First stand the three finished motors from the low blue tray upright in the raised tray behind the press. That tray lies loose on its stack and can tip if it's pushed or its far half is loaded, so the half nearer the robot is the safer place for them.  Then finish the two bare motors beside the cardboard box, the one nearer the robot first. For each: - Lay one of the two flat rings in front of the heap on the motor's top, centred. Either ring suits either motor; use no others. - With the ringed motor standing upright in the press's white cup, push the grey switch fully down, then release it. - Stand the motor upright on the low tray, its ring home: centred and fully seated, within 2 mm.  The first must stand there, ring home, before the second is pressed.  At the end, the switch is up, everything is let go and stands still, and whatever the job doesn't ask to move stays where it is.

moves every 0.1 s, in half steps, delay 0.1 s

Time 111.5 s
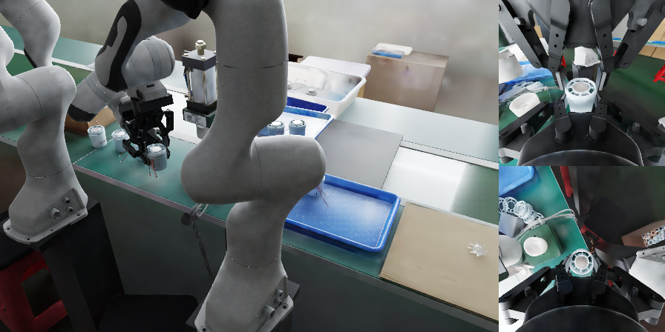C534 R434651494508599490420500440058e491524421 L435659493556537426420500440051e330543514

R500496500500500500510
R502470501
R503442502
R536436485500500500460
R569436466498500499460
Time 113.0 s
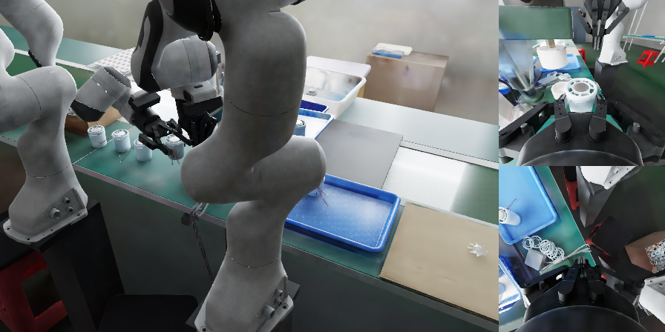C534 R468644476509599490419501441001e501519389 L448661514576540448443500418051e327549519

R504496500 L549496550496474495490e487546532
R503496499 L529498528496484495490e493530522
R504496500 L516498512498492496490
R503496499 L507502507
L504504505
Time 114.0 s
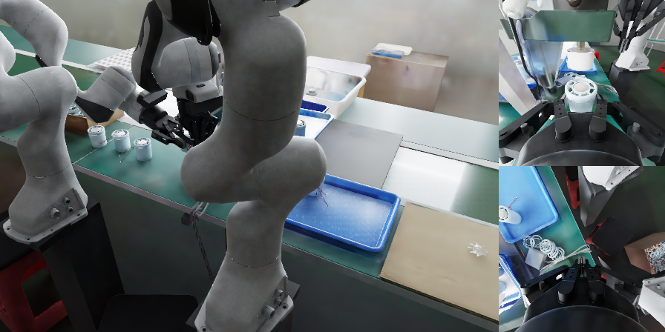C534 R469643476508599491420501440001e501520386 L454660520582537457453499412051e325556523

hold
hold
hold
hold
hold
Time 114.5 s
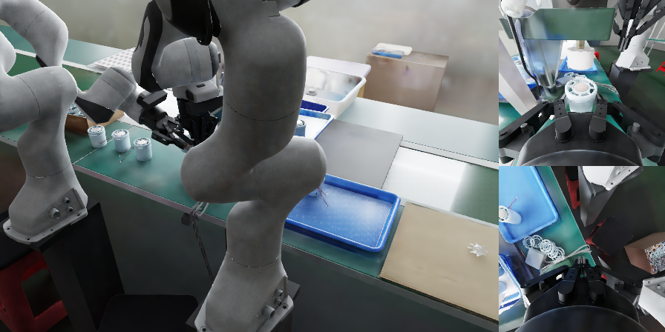C534 R469643476508599491420501440001e501520386 L454661520582537457454500411051e325557524

hold
R514508511508496510499 L512500493
R528516520517492518499 L525500487
R549526531531488529499 L537500479
R567532536540484538499 L547498475
R576534537545482541499 L552496474
R575534534547480542499 L553494477
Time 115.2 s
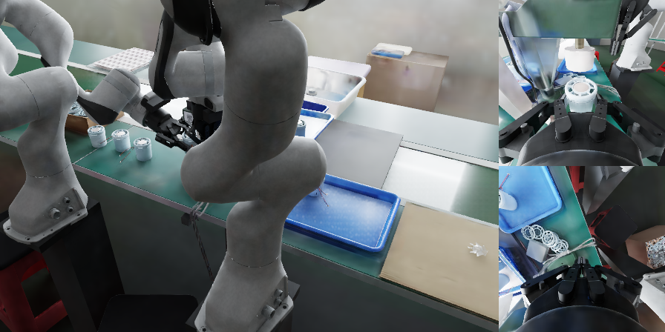C534 R476648483490599508424498435001e506520385 L459662517582538456453499412051e327560528

R564532529544480538499 L552492479
R555530528541480536499 L551492480
R545532534535482530499 L551492480e523536534
R540536542530484527499 L551492480e526536533
R538542553526486522499e618528612 L536492488
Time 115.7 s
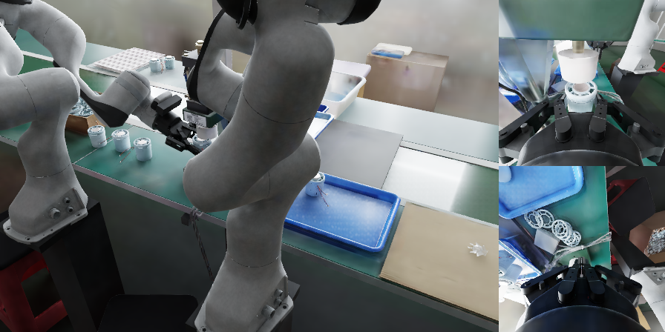C534 R488653489466589530431498428001e522521391 L468662512582537456453499412051e331566534

R537546562524486518499e626542619 L524490496
R535550582519488515499e614550630 L512490503
R536556596515492510499e606560635 L505490508
R533560604510494506499e591564637 L502490508
R530562609508496503499e573566635 L503490507
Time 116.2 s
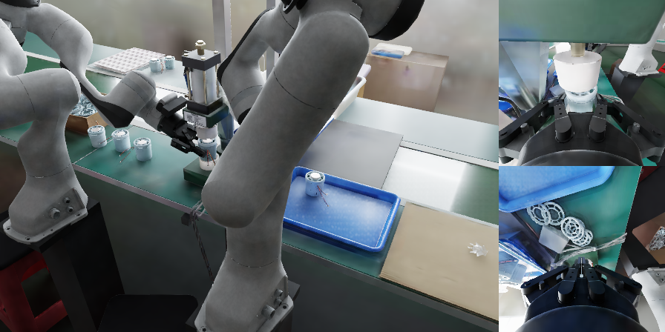C534 R495661498457583536435499424001e539528408 L471662511582537456453499412051e334569537

R525558602 L501490506
R520550594 L501492503
R513530568 L499496502
R509516549
R506506532
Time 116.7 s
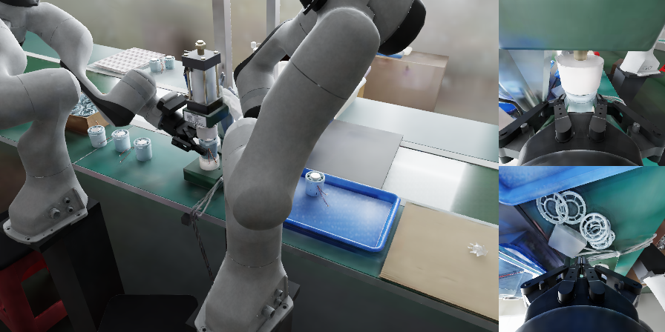C534 R498670510455582536435498424001e547535424 L471661512582537457453500412051e334568537

R507502523
R506502520 L498500496
R507502519 L498500496
R505502518 L498500496
R503500514 L498500496
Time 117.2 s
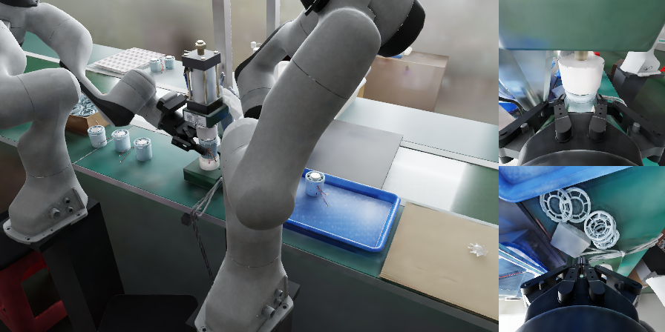C534 R498670512456582537435500424001e547537425 L471661512582537457454500411051e333569537

R502500508
hold
hold
hold
hold
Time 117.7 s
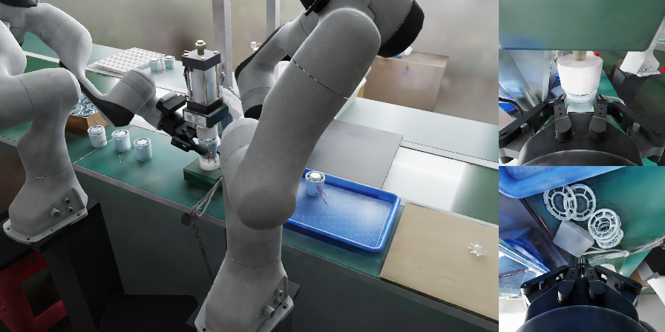C534 R499670513456582538435501424001e548537426 L471661511582537457454500411051e333569537

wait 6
L499506502
L499510502
L499514502
L499520502
L499522502
L500526500
L503520499
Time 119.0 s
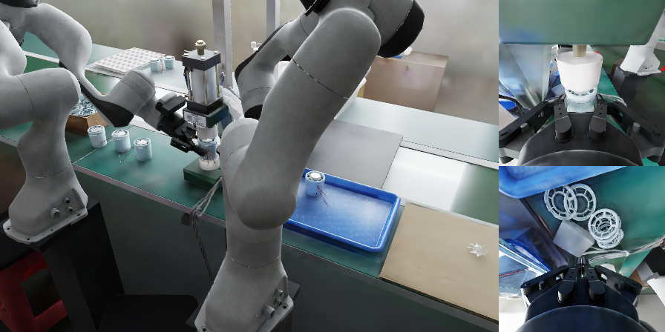C534 R499670513456582538436501423001e548537426 L470662512582538457454500411051e333569537

L506516499
L506516502
L506516502
L506514502
L506514502
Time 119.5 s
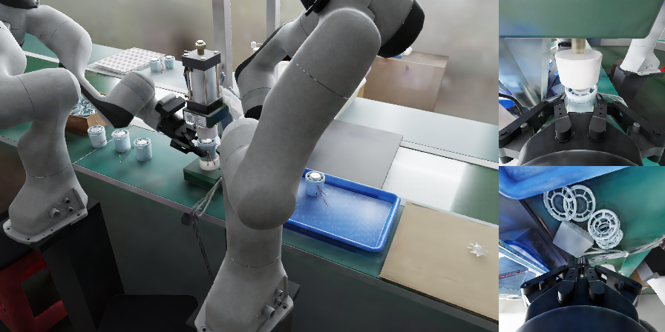C534 R499670513456582537435500424001e548537426 L470663511582537457454500411051e333570537

L504512500
L502508501
hold
hold
hold
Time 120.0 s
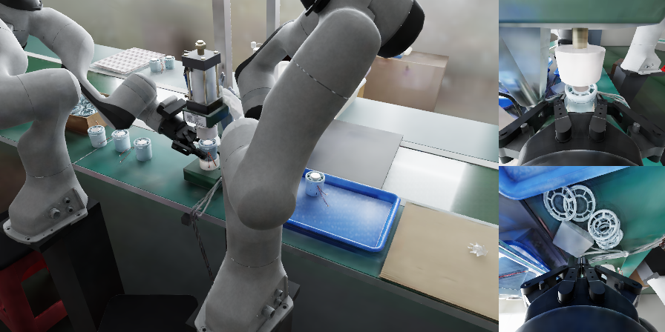C534 R499670513456582537435500424001e548537426 L471664511582537457454500411051e334571538

L499500502502500501529
L499500502500500500529
L499500502499500502529
L500498500499500502522
L482494510500500500513
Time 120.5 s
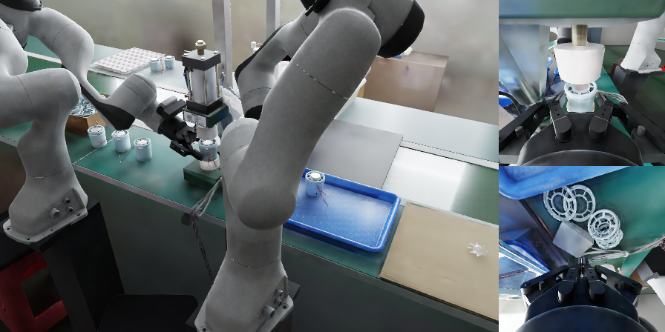C534 R499670513456582537435500424001e548537426 L470665512582537457453500412076e333571538

L463494521
L439494532
L420494539
L416494534
L417494525497502505500
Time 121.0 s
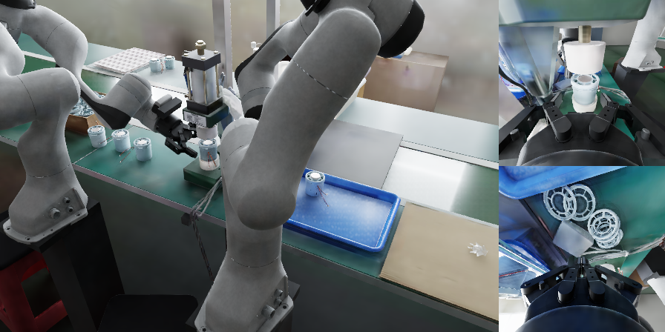C534 R499670513456582538435500424001e548537426 L464665518584536459455503411080e330568534

L439494506496504507500
L459494493496504507500
L475494484494506506500
L484494480495506504500
L487492482495504504500
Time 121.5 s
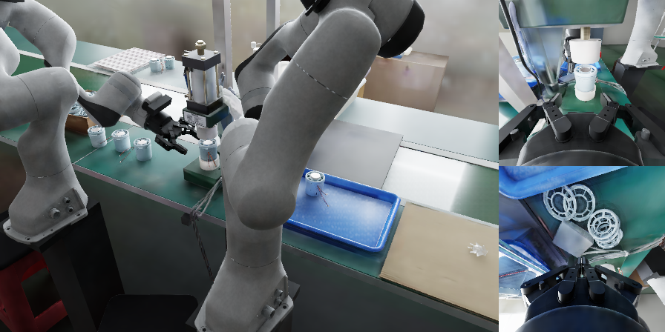C534 R499670513456582537435500424001e548537426 L458665521583537459455502411080e327561529

L486494484495504504500
L488494490495504504500
L490494494
L493496500
L497496501
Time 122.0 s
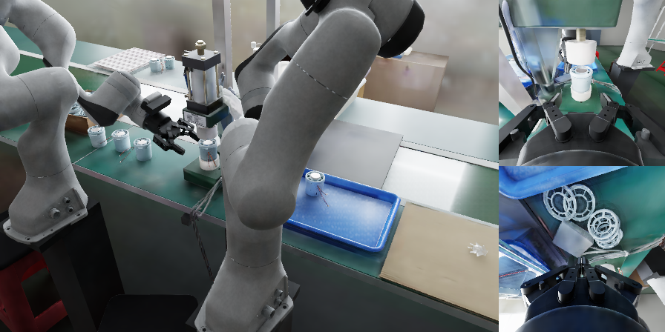C534 R499670513456582537435500424001e548537426 L456665519581538456453499412080e328559528

L500496500
L503496499
L504496500
L503498502
L503498502
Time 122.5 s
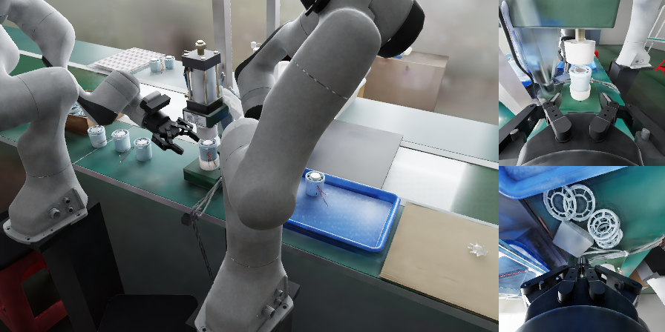C534 R499670513456582537435500424001e548538426 L456664519581538456453499412080e329557527

L503498502
L503498502
L504498500
L504498500
R501514498 L504498500
R501528498
R501534498
R497540501
R494536501
R492532505
R494528506 L500502504
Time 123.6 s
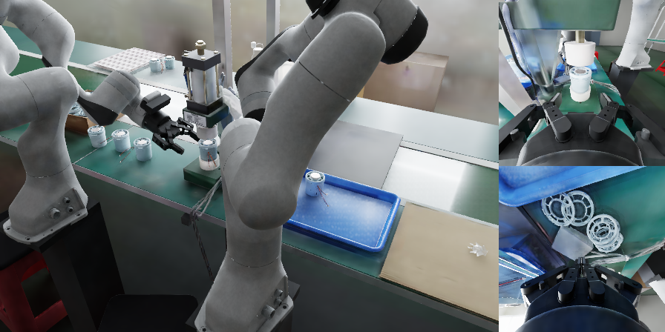C534 R499673512457582537434500425001e551540427 L456664519582537456453499412080e328558527

R496526507 L500502504
R497524508 L501504503
R498524511 L501504503
R498522511
R498518511
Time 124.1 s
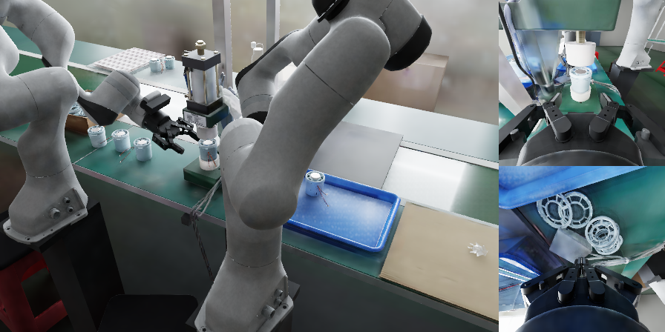C534 R499675511457582537434500425001e554543428 L456664519582537456453499412080e328558527

R497516512
R499516513
R500516512
R500514512
R499510509
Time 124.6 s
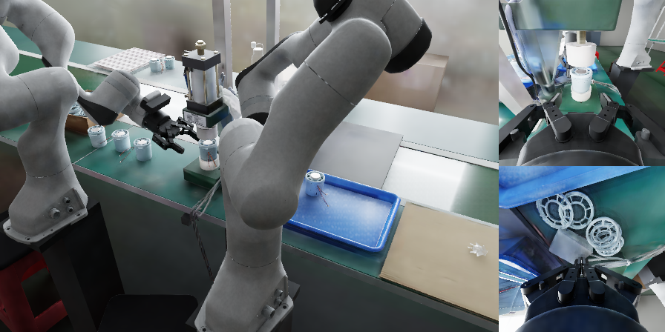C534 R499676512457582537435500424001e555544429 L456664519582537456453499412080e328558527

R500506507
R501502506
R502500504
hold
hold
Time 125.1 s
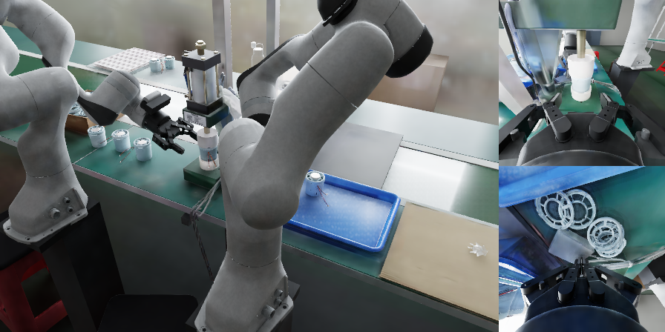C534 R499677512456582537436500423001e556546430 L456664519582537456453499412080e328558527

hold
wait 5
R501476503
R501452503
R488438492506494509499
R477428473510488518499
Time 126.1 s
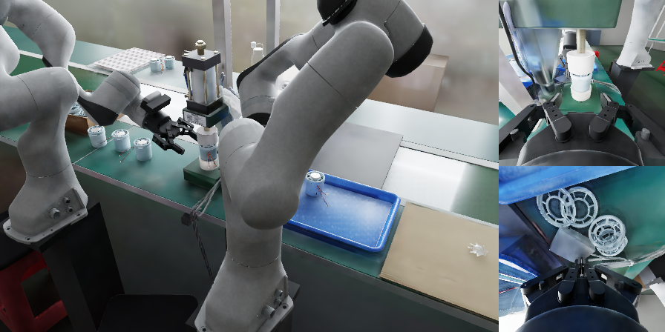C534 R498674514455581539436502423001e557546428 L456664519582538456453499412080e328558528

R466438452513482525499
R458454435517478530499
R442468434517476532540
R424474444520474539540
R412474463520476539540
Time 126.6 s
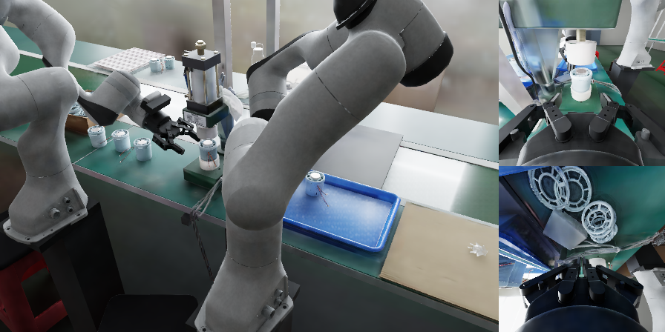C534 R492667509440569540445501416013e563548419 L456664519582538456453499412080e328558528

R409476475520480539540
R434480481514486530540
R456484484508492522540
R478486486504496512540
R491486487503498507534
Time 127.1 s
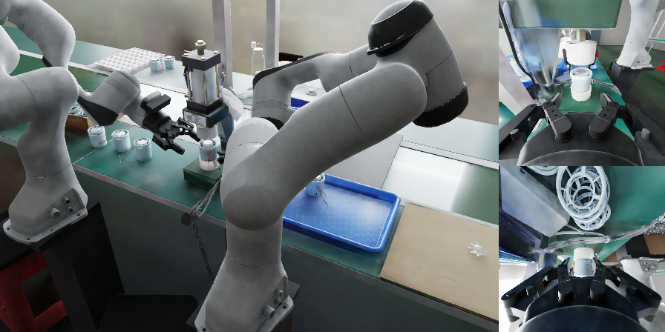C534 R481666507427556540452500412054e574560416 L456664519582538456453499412080e328558528

R499488487502498504526
R502490489501498503517
R500490488501498503509
R497492486
R496494488
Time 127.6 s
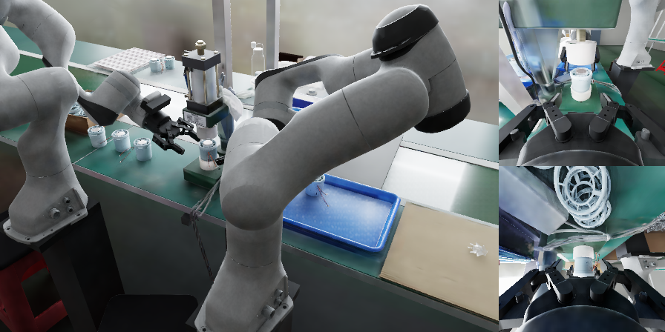C534 R481665507426554541452500412080e575562415 L456664519582538456453499412080e328558528

R497496491
R499498494
hold
hold
hold
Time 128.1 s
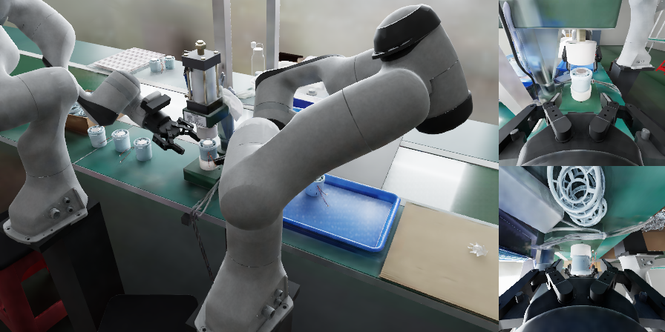C534 R480664506425553540453500412080e575561414 L456664519582538456453499412080e328558528

hold
hold
hold
hold
hold
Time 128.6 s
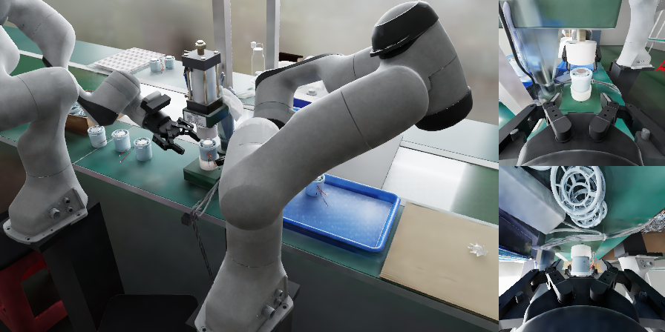C534 R481664505426554540453500412080e574561415 L456664519582538456453499412080e328558527

hold
R475500513 L483484508
R454500523 L465472518
R437500535 L447456528
R428500546 L430446531
R433500549499506502500 L426448526
R441502548498508503500 L426456515499502509500
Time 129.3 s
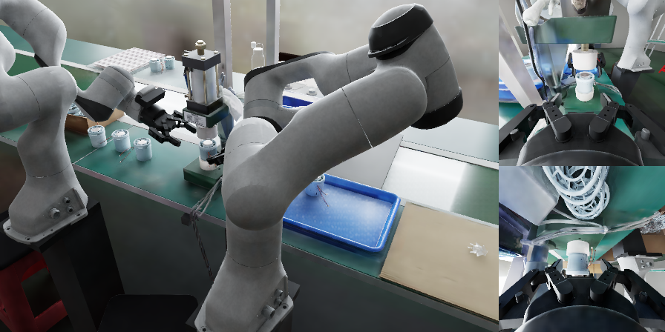C534 R472664508425555537456502410080e574564421 L451657526585533458455503411080e324554521

R465504537498510503500 L444476498499504513500
R483506527497510505500 L464492486497506512500e524444456
R497506519497510505500 L478502479497506512500
R502508516496510502500 L486504477495506511500
R504508512496508502500 L489502481496506509500
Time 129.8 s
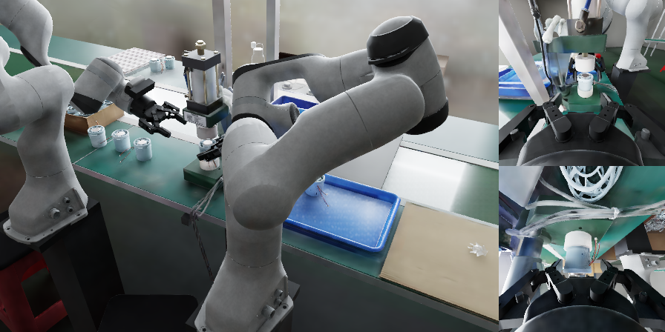C534 R467663511425554538456502410080e575570427 L445654528584535459455503411080e323547512

R502508511496508502500 L490500482496504509500
R501506510498506503500 L491502487497504508500
R497506508 L491502492498502506500
R497506505 L492502497
R496506502 L496500500
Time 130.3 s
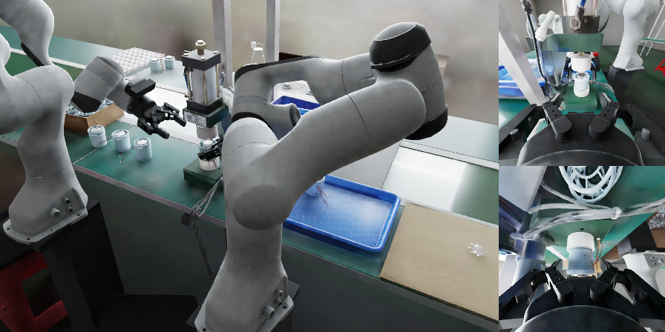C534 R467663513426554540452499412080e576573427 L444654525582538456453500412080e326544511

R498506499
R501504498 L502496501
R503504499 L503496502
L503496502
L504496500
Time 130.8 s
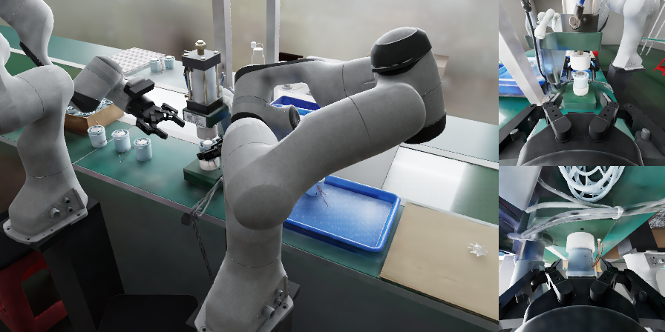C534 R467664513426554540452500412080e576575428 L444654525582538457453500412080e326543510

L504496500
L504496500
L503498502
L503498502
R501500498499500497460 L503498502
R501498498499500497460
R501498498499500497460
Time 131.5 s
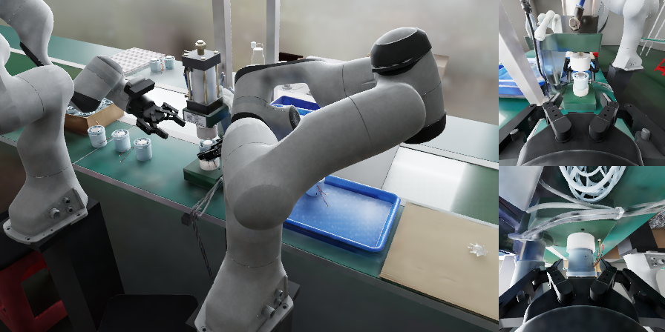C534 R467664513426554540453500412068e576575428 L444654525582537457453500412080e326544511

R501498498499500497460
R503498499499500497460
R501498498498500499460 L499504502
R501498498498500499460 L499504502
R501498498500500500460 L499504502
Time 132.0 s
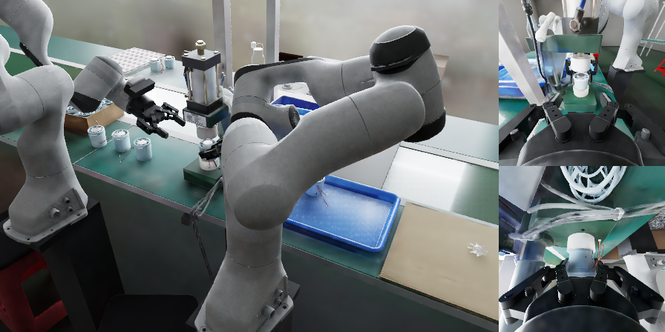C534 R467664513426554540453500412051e576574428 L444654525582537457453500412080e325544511

R501486498 L499504502
R501474498 L499504502
R505468496
R507466493
R522472484
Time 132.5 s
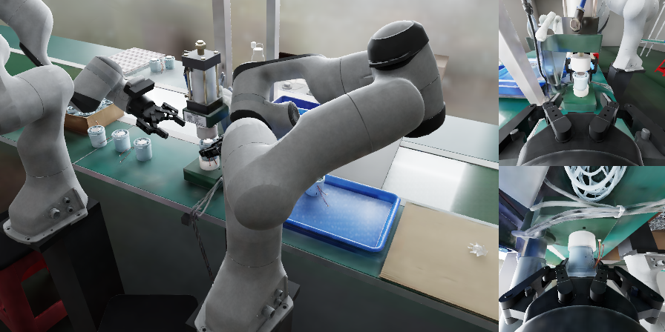C534 R468662514427556540453502412051e575570427 L444654525582537457454500411080e325544511

R536480471
R560486455498500506490
R578488445498500506490
R596488431498500506490
R607490422
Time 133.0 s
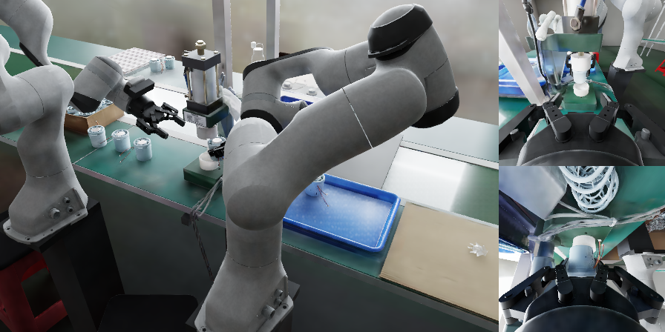C534 R478661509427555541451500413051e572560416 L444654526582537457454500411080e325544511

R621494404
R628500390500494500490
R632502380498494499490
R632504376496492500490
R631506377496492500490
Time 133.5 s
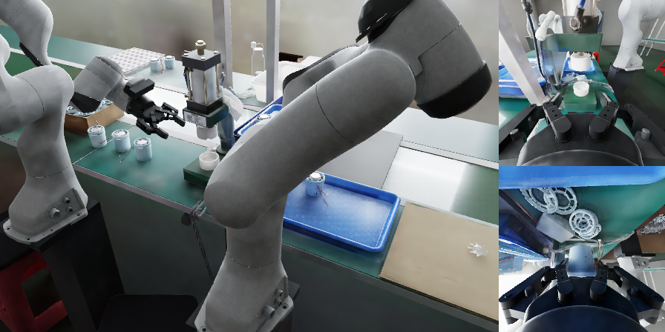C534 R504661494427554543450502414051e563544394 L444654526582537457453500411080e325544511

R629506381496492500490
R628508382496492500490
R628508385496492502490
R607528407501492503490
R583550430503492502490
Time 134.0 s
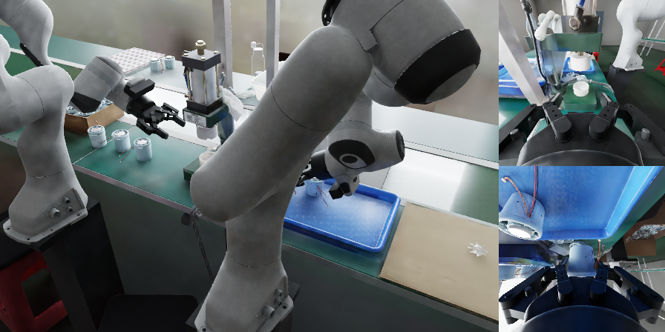C534 R529664475428556541450499413051e552535384 L444654525582537457453500412080e325544511

R543566459505492503490
R509574482506492506490
R488564500507492507490
R482556510510492506490
R484538511510494506490e563564476
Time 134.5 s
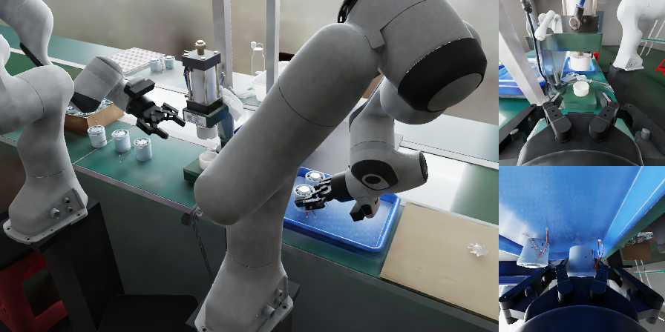C534 R536676468428558538451497413051e557539385 L444654526582537457453500412080e325544511

R487524509510496506490
R490514508510498506490
R491510506508498505490
R490508505507498504490
R489508502507498504490
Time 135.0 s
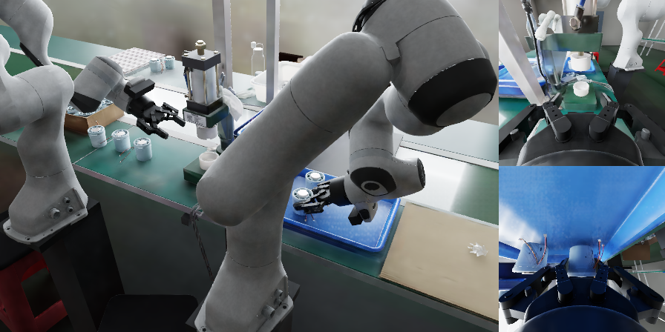C534 R536678469427557539452499412051e561543384 L444654526582537457453500411080e325544511

R489506502507500504490
R491504503504500505490
R495500504
hold
hold
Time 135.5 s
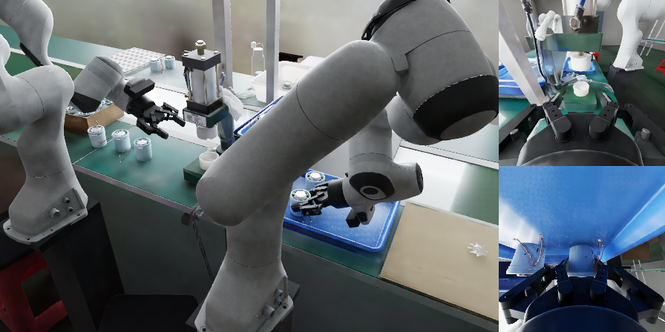C534 R534679469426554540453500412051e564546382 L444654526582537457453500411080e325544511

hold
hold
hold
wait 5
R499498497498500499529
R499498497498500499529
